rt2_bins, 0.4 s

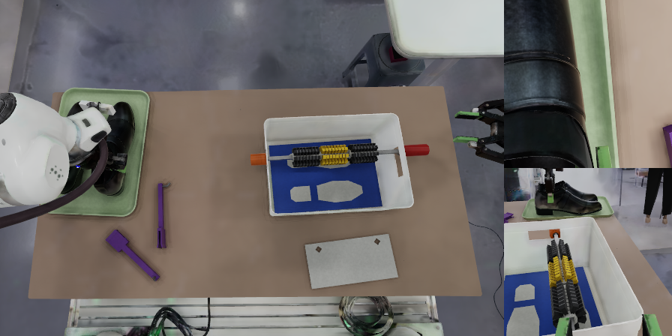R 538 -458 224, 18 97 -19, 98 -17 8, 50. L 494 342 75, -4 -14 -99, -8 -99 14, 5. Camera 305 3 847, 23 -1 -97, -2 -100 0

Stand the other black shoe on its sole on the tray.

0 128 128 128 128 128 128 101 128 128 128 127 129 128 143
